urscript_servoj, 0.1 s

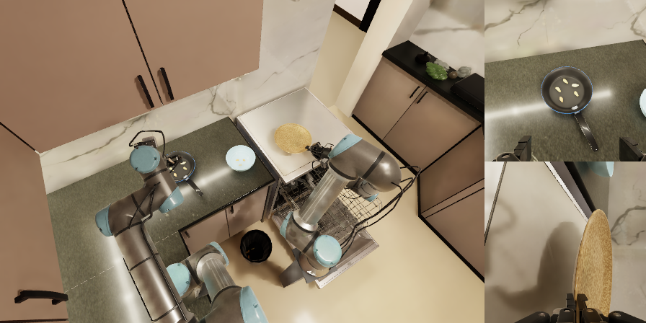R joints 28 -57 124 -160 -26 4, 598 -458 767, 73 54 -43, 34 25 91, 5. L joints -77 -55 -111 -77 82 -167, 388 287 1133, 47 5 -88, 14 -99 2, 88. Camera -149 75 1960, 52 -10 -85, -18 -98 0
servoj([0.4946, -0.9936, 2.1641, -2.7974, -0.4454, 0.0647]) # right
rq_move(240) # right
servoj([-1.3439, -0.9629, -1.9360, -1.3373, 1.4375, -2.9140]) # left
rq_move(0) # left

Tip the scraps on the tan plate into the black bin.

servoj([0.5254, -0.8869, 2.1382, -2.9904, -0.5141, 0.1957]) # right
rq_move(255) # right
